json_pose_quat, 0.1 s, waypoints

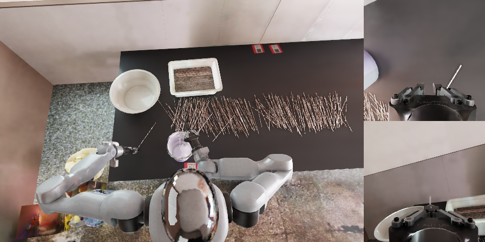R 439 -13 383, 94 32 -11, 29 -92 -25, 1. L 362 318 80, 23 -45 -86, 23 89 -40, 19. Camera 52 12 1389, 37 -1 -93, -4 -100 -1
{"right": {"position": [0.439, -0.013, 0.383], "rotation": [0.193, -0.745, -0.029, -0.638], "gripper": 0.001}, "left": {"position": [0.362, 0.318, 0.080], "rotation": [0.140, 0.088, 0.961, -0.220], "gripper": 0.019}}

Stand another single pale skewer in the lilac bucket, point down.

{"right": {"position": [0.429, -0.003, 0.343], "rotation": [0.181, -0.757, -0.006, -0.628], "gripper": 0.000}, "left": {"position": [0.367, 0.333, 0.060], "rotation": [0.149, 0.152, 0.963, -0.164], "gripper": 0.020}}
